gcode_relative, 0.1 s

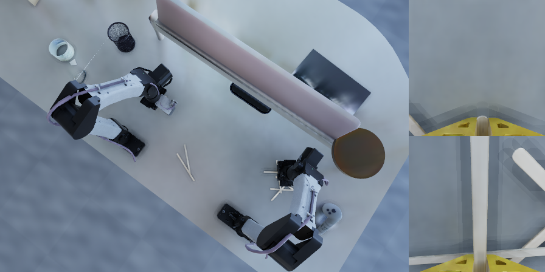R 271 -325 21, -3 1 -100, -83 -56 2, 5. L 214 282 12, -3 0 -100, -100 -6 3, 5. Camera 124 -43 964, 9 7 -99, 58 -81 -1

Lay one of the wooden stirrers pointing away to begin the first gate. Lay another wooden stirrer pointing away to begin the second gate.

T1 G91 G1 X-1.5 Y13.5 Z2.9 A-0.1 B-0.1 C2.3 S0.2
T2 G91 G1 X4.6 Y-2.4 Z4.2 A-0.2 B-0.4 C1.4 S0.0
